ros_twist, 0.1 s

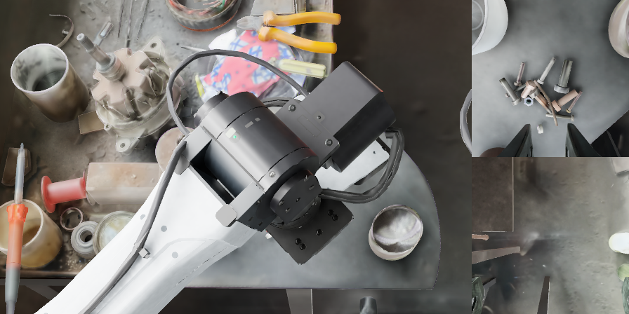R 277 -276 306, 47 0 -88, -2 -100 -1, 98. L 226 10 268, 20 -6 -98, -75 -66 -11, 25. Camera 3 -8 905, 41 12 -91, 3 -99 -11

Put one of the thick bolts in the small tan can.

right_twist: {linear: {x: 0.000, y: 0.000, z: 0.000}, angular: {x: 0.00, y: 0.00, z: 0.00}}
right_gripper: {position: 0.098}
left_twist: {linear: {x: 0.002, y: -0.008, z: -0.049}, angular: {x: 0.13, y: 0.10, z: -0.39}}
left_gripper: {position: 0.024}
